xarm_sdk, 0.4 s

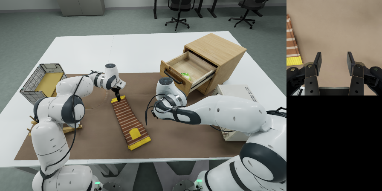R 382 -103 119, 0 0 -100, 35 -94 0, 48. L 638 232 14, -2 0 -100, -94 -33 1, 68. Camera -123 12 956, 64 0 -77, -2 -100 -2
right.set_servo_cartesian([381.6, -102.7, 119.0, -180.0, -0.2, 20.6])
right.set_gripper_position(469)
left.set_servo_cartesian([637.8, 231.7, 13.7, 179.2, 0.6, -70.6])
left.set_gripper_position(662)

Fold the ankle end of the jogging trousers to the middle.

right.set_servo_cartesian([381.5, -102.7, 119.1, -180.1, -0.1, 20.6])
right.set_gripper_position(470)
left.set_servo_cartesian([643.4, 228.8, 10.6, 180.0, -0.2, -70.3])
left.set_gripper_position(665)
